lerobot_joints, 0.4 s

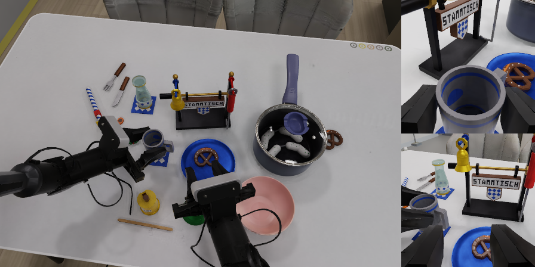R joints 52 100 -39 36 -46 -17, 344 -8 145, 87 42 -27, 42 -90 -5, 36. L joints -2 116 -47 55 -53 -23, 428 124 75, 63 -69 -35, -74 -67 -1, 50. Camera 116 -37 698, 49 7 -87, 14 -99 0
{"right_j1.pos": 51.6, "right_j2.pos": 100.1, "right_j3.pos": -38.8, "right_j4.pos": 35.7, "right_j5.pos": -46.4, "right_j6.pos": -16.5, "right_grip.pos": 45, "left_j1.pos": -2.1, "left_j2.pos": 115.8, "left_j3.pos": -47.5, "left_j4.pos": 55.4, "left_j5.pos": -53.0, "left_j6.pos": -23.2, "left_grip.pos": 62}

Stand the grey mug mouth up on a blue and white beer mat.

{"right_j1.pos": 51.6, "right_j2.pos": 100.1, "right_j3.pos": -38.8, "right_j4.pos": 35.7, "right_j5.pos": -46.4, "right_j6.pos": -16.5, "right_grip.pos": 43, "left_j1.pos": -2.0, "left_j2.pos": 118.6, "left_j3.pos": -47.3, "left_j4.pos": 54.0, "left_j5.pos": -54.1, "left_j6.pos": -19.9, "left_grip.pos": 10}
